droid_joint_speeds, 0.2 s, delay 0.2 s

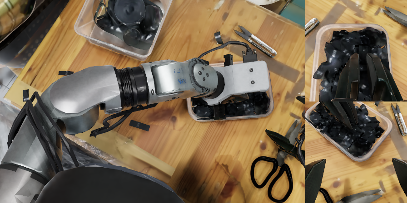R joints -21 -51 -5 6 13 20 73, 287 -210 92, 38 65 -66, 86 -51 -1, 82. L joints -86 14 -78 31 -66 35 -12, 317 -131 66, 21 -67 -72, -95 -30 0, 9. Camera 115 -4 723, 21 6 -98, 26 -97 0

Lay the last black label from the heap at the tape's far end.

[0.00, 0.00, 0.00, 0.00, 0.00, 0.00, 0.00, 0.00, 0.00, 0.00, 0.00, 0.00, 0.00, -0.01, 0.00, 1.00]
